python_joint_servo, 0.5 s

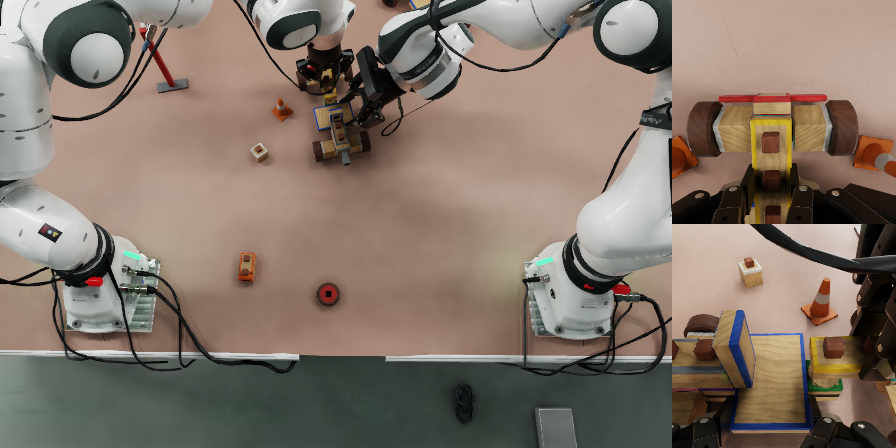R joints 6 40 42 -120 63 165 -128, 388 -16 39, -14 69 -71, 97 23 4, 64. L joints -29 36 -22 -100 19 135 -74, 454 34 80, 1 -3 -100, 23 -97 3, 31. Camera -264 -1 1123, 31 1 -95, 1 -100 0
right.servo_j([0.113, 0.701, 0.730, -2.093, 1.093, 2.881, -2.233])
right.gripper.move(0.064)
left.servo_j([-0.508, 0.624, -0.376, -1.750, 0.338, 2.358, -1.284])
left.gripper.move(0.031)

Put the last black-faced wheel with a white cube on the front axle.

right.servo_j([0.113, 0.702, 0.730, -2.092, 1.093, 2.881, -2.233])
right.gripper.move(0.024)
left.servo_j([-0.512, 0.630, -0.367, -1.765, 0.343, 2.387, -1.292])
left.gripper.move(0.000)
